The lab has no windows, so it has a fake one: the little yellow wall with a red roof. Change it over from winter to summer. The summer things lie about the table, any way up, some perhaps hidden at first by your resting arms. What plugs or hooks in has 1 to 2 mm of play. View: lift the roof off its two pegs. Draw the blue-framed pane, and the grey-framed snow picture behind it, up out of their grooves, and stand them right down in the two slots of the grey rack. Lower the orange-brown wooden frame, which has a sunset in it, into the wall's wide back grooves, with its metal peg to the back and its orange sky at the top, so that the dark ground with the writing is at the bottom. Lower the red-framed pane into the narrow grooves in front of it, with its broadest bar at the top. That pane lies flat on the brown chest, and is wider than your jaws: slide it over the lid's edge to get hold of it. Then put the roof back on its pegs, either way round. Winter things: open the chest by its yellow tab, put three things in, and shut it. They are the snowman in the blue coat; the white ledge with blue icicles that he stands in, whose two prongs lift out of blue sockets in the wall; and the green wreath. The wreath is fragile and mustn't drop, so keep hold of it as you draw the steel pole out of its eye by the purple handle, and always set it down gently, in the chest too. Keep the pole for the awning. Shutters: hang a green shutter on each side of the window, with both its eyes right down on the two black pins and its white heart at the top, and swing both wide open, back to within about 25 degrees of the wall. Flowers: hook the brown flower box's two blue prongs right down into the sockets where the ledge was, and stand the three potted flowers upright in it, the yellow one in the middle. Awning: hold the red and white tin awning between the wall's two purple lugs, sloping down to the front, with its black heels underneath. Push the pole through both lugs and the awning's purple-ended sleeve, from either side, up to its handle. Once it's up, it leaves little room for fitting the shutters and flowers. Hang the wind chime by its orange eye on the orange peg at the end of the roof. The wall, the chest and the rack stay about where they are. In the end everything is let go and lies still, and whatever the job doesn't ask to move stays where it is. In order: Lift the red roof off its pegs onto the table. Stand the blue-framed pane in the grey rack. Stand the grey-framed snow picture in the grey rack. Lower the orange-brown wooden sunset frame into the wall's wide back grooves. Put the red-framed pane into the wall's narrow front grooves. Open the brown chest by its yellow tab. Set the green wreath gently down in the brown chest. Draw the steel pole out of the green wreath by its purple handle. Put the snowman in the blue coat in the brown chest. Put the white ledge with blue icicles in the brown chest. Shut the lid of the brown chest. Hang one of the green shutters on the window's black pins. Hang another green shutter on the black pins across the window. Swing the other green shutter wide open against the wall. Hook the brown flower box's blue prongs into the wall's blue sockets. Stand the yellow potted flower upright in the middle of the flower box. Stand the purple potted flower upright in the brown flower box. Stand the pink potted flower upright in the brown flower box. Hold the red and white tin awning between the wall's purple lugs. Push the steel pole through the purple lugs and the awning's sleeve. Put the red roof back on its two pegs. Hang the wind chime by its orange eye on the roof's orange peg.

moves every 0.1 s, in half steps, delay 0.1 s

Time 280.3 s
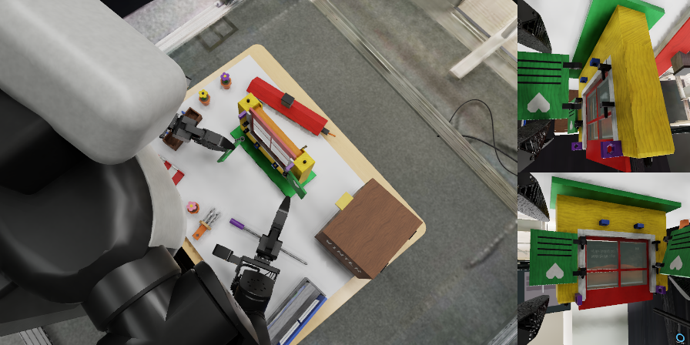C576 R522753300536501593502400500092e501676200 L486756331590528467523404482083e370676338

L502470523481502475490
L501470520479502477490
L503474517481504478490
L507478514484502480490
